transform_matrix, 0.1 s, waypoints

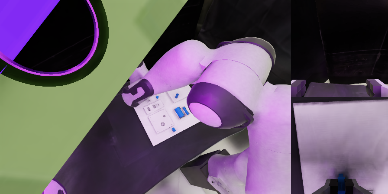R 546 -125 31, -12 2 -99, -17 -99 0, 8. L 463 259 495, 85 2 -53, 1 -100 -2, 78. Camera 197 71 813, 39 -26 -89, -55 -83 0
right matrix: 0.978 -0.166 -0.122 0.546 -0.165 -0.986 0.021 -0.125 -0.124 0.000 -0.992 0.031; gripper: 0.008
left matrix: 0.530 0.007 0.848 0.463 -0.014 -1.000 0.017 0.259 0.848 -0.021 -0.530 0.495; gripper: 0.078

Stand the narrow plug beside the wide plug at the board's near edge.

right matrix: 0.979 -0.165 -0.123 0.543 -0.164 -0.986 0.019 -0.126 -0.124 0.001 -0.992 0.048; gripper: 0.002
left matrix: 0.529 0.006 0.848 0.462 -0.013 -1.000 0.015 0.259 0.848 -0.019 -0.529 0.495
